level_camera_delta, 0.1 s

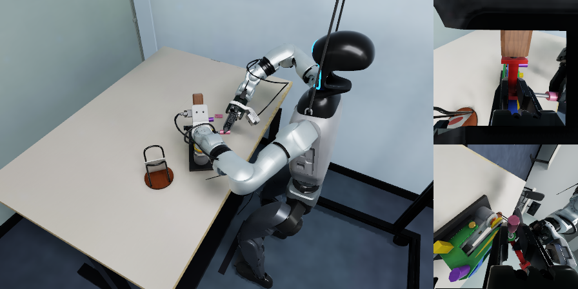R 34 701 729, -44 49 -75, 4 -82 -57, 16. L -55 676 733, -13 44 89, 99 2 13, 14. Camera 843, 0 73 69, 100 -1 0

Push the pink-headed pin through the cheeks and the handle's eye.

R505500501499500500484 L502501501500502499486
